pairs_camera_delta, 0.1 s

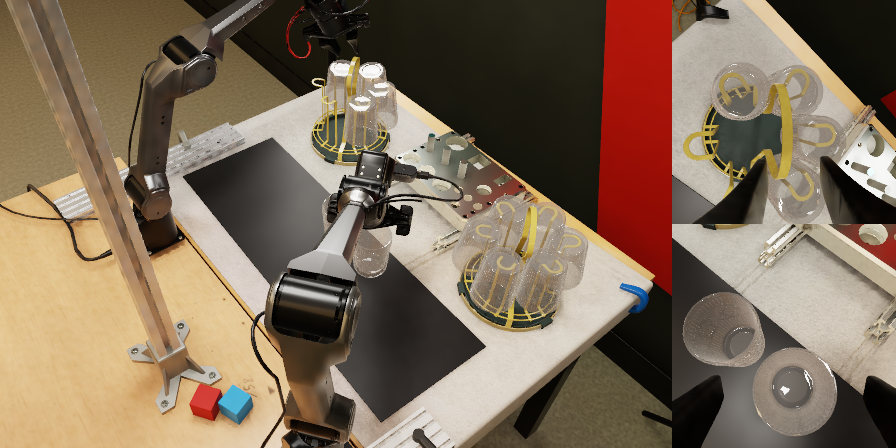R 67 -10 1125, 13 14 98, 97 17 -15, 99. L 24 -384 1309, 35 37 86, 93 -10 -34, 35. Camera 969, 0 -68 -74

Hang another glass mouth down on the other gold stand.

R: position x=+0 y=+0 z=+0 rotation rx=-0.1 ry=+0.0 rz=+0.0 grip=+1 | L: position x=+0 y=+2 z=-1 rotation rx=-0.8 ry=-0.3 rz=-0.1 grip=+1
